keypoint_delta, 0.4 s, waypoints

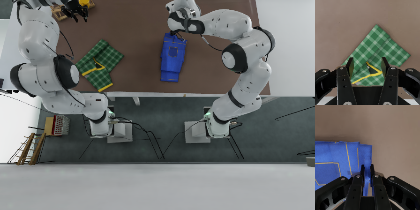R 103 1049 778, -14 99 4, 17 -2 98, 12. L -442 873 733, 0 100 0, 100 0 3, 50. Camera 1139, 0 97 25, 100 0 0

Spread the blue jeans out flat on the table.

R558373467470492546471489522 L500500500504500500495500500
